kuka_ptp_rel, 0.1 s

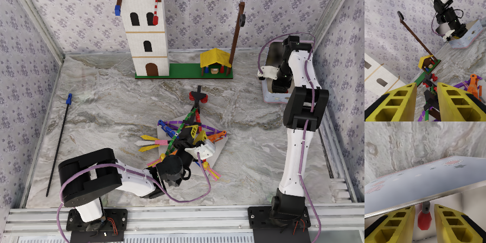R joints -10 147 137 -73 0 -81, 514 -390 34, 10 -2 -99, 95 -31 10, 25. L joints -71 100 31 69 -41 41, 246 -42 175, 88 -48 2, -35 -67 -65, 26. Camera -152 2 953, 49 1 -87, -1 -100 -2

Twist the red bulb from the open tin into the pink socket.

R: PTP_REL {A1 -0.04, A2 0.34, A3 -0.17, A4 -0.03, A5 -0.05, A6 -0.12}
R: GRIP(25.0)
L: GRIP(24.9)
